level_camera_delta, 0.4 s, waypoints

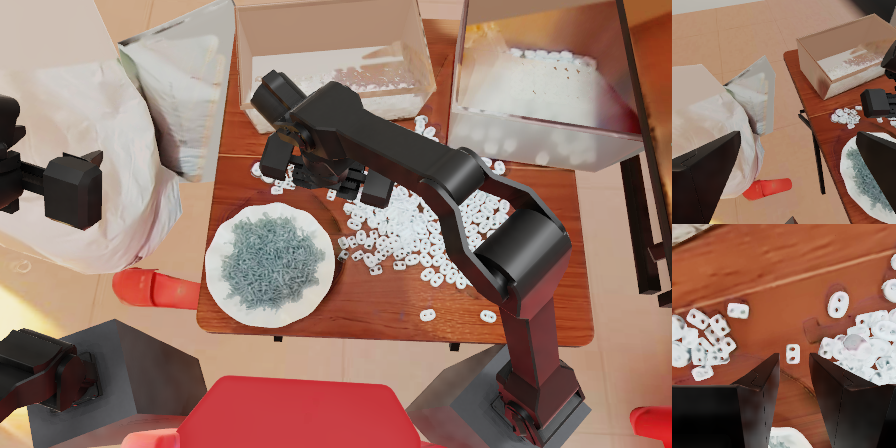R -1 738 341, 6 99 16, 96 -1 -29, 22. L -289 494 271, 22 65 72, 95 3 -31, 86. Camera 774, 1 94 35, 100 -1 0

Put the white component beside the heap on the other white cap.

R500529500500500500499 L500500500
